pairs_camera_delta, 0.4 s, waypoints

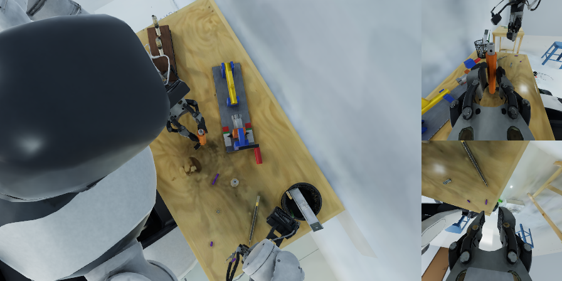R 101 279 1230, -7 13 99, 78 62 -2, 27. L -26 -15 1257, 71 69 -11, -70 71 -11, 18. Camera 1359, 0 -16 -99

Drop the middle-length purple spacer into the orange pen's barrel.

R: position x=-36 y=+12 z=+67 rotation rx=-8.0 ry=-0.3 rz=+10.3 grip=+1 | L: position x=+0 y=+0 z=+0 rotation rx=+0.0 ry=+0.0 rz=+0.0 grip=-18
